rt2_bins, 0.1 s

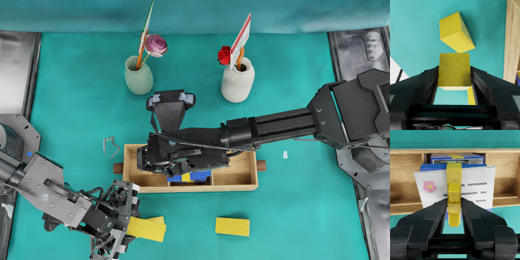R -49 10 133, 16 -16 -98, 1 -99 16, 16. L -183 120 106, -6 -26 -96, 97 -24 0, 36. Camera -222 0 827, 33 -2 -94, -1 -100 2

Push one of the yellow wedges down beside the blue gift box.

0 128 128 128 128 128 128 255 128 128 128 128 128 128 169
